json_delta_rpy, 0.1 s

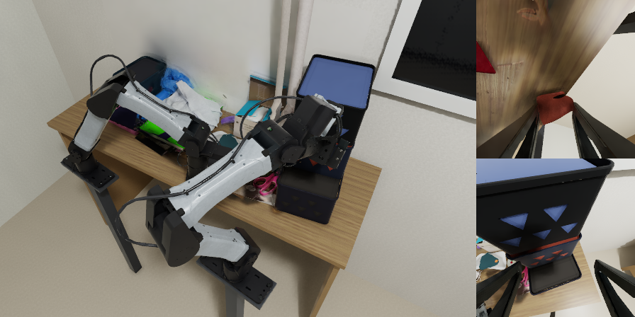R 280 -361 306, 84 -1 -55, -2 -100 0, 98. L 141 -59 17, -3 6 -100, -82 -57 -1, 46. Camera -321 -546 869, 56 40 -73, 59 -81 1

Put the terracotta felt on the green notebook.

{"left": {"position": {"x": 9.8, "y": 20.1, "z": 12.7}, "rotation": {"roll": -0.6, "pitch": -0.5, "yaw": 3.6}, "grip": 0.35}}
